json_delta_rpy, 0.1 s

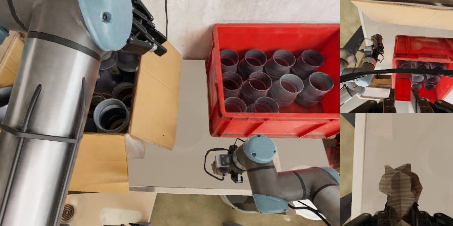R 307 -114 51, 0 0 -100, 100 5 0, 35. L 484 148 546, -2 -67 -75, 100 4 -6, 29. Camera 169 111 890, 40 3 -91, 3 -100 -2

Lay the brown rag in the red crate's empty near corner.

{"right": {"position": {"x": -0.2, "y": -0.1, "z": 25.5}, "rotation": {"roll": -0.1, "pitch": 0.3, "yaw": 0.8}, "grip": 0.00}}
